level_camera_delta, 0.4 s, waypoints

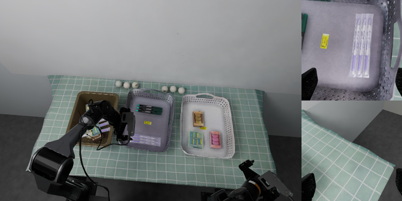R 456 797 113, 68 57 46, 56 1 -83, 100. L -80 842 321, 48 88 2, -4 4 -100, 99. Camera 980, 1 87 49, 100 -2 0

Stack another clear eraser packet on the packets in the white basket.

R500500500500500500500 L329489497500465497501
